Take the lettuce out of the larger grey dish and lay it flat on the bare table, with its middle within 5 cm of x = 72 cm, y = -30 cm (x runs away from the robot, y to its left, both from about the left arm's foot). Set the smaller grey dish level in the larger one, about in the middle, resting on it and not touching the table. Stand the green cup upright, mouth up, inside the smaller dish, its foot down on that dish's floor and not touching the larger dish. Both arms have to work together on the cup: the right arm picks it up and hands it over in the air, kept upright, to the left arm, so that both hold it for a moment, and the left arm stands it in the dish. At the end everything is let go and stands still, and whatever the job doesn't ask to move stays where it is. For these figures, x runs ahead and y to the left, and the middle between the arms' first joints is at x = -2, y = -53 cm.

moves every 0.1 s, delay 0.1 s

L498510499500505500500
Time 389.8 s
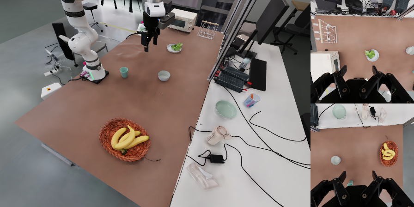C554 R503599413501600494453496412090e401550472 L612592653496600497459496409090e512550709

L497519498500510500500
L494538496500518499500
L492548495499525499500
L490560494499529499500
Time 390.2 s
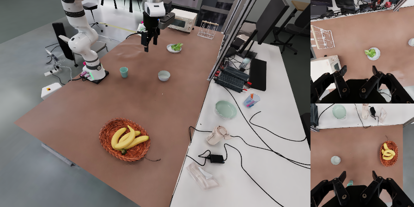C554 R503599413501600494453496412090e401550472 L611602652495600498441495420090e510549710

L491562494499530499500
L490563493500531498500
L490563493500532498500
L490562494499532499500
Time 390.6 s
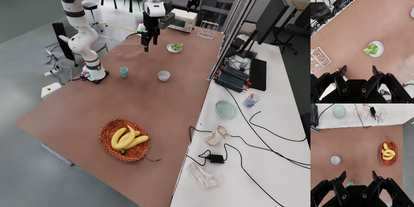C554 R503599413501600494453496412090e401550472 L606629649495600499411496455090e507548711

L491563494499531499500
L492563493499531499500
L490563492499532499500
L491562493499531499500
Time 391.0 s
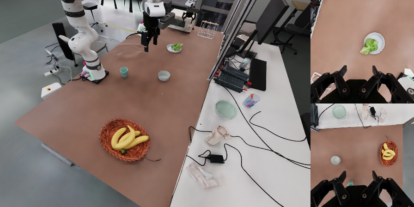C554 R503599413501600494453496412090e401550472 L602656647496600501400496503090e509549709

L492562494499531498500
L492562493499531498500
L491562492499531499500
L494552494500526499500
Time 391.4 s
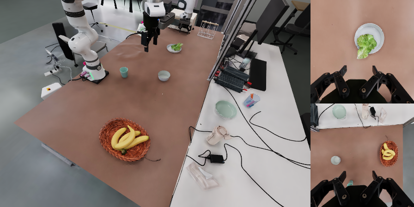C554 R503599413501600494453496412090e401550472 L597682644497600501413497549090e517552703

L495542494500521499500
L498525497500514499500
L498515498499508500500
L501505500500504500500
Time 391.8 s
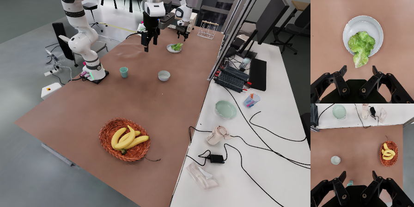C554 R503599413501600494453496412090e401550472 L595698642498600502429498571090e525556698

hold
hold
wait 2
L500511500
L499521499
